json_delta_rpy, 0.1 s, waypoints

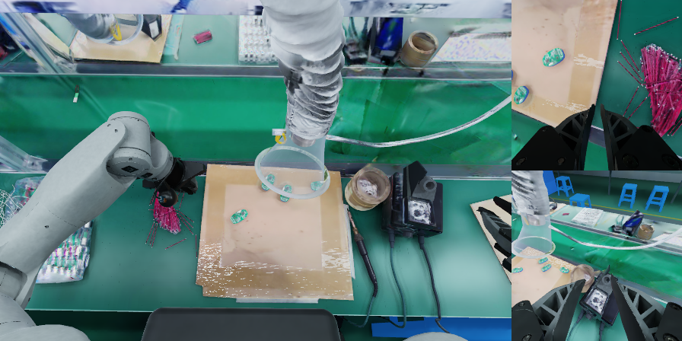R 251 -405 309, 74 32 -59, 38 -93 -2, 38. L 342 148 68, -3 -29 -96, -19 94 -28, 12. Camera 110 -11 840, 35 1 -94, 2 -100 0

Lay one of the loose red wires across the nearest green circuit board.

{"right": {"position": {"x": 0.2, "y": -0.5, "z": 0.0}, "grip": 0.46}, "left": {"position": {"x": 12.0, "y": 15.0, "z": -6.7}, "rotation": {"roll": 9.0, "pitch": -2.5, "yaw": -12.8}}}
